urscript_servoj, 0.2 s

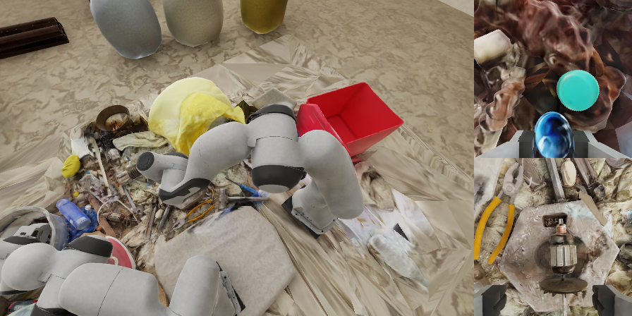R joints 54 36 -8 -105 -2 137 -16, 448 160 193, 4 -11 -99, 94 34 0, 72. L joints 38 76 6 -52 -15 131 47, 592 800 66, 11 -3 -99, 72 -68 10, 27. Camera 35 117 1051, 35 -27 -90, -61 -79 0
servoj([0.9380, 0.6280, -0.1365, -1.8284, -0.0381, 2.3976, -0.2846]) # right
rq_move(21) # right
servoj([0.6674, 1.3277, 0.1063, -0.8996, -0.2608, 2.2818, 0.8264]) # left
rq_move(168) # left

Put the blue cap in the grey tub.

servoj([0.9282, 0.6834, -0.1328, -1.7580, -0.0491, 2.3864, -0.3224]) # right
rq_move(16) # right
servoj([0.6665, 1.3188, 0.1096, -0.9117, -0.2592, 2.2800, 0.8244]) # left
rq_move(188) # left
